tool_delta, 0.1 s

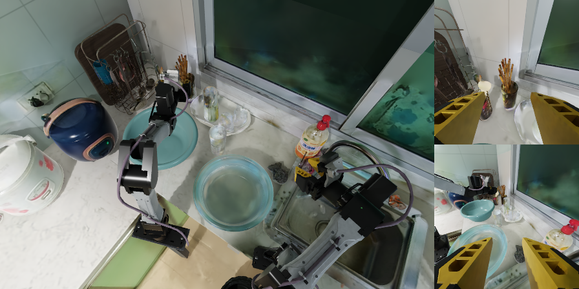R 250 635 298, -51 26 82, 85 1 52, 45. L -172 724 728, 9 13 99, 100 1 -10, 70. Camera 981, -1 86 51, 100 1 0

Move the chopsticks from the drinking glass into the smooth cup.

R500500500500500500501 L512500493500503499501
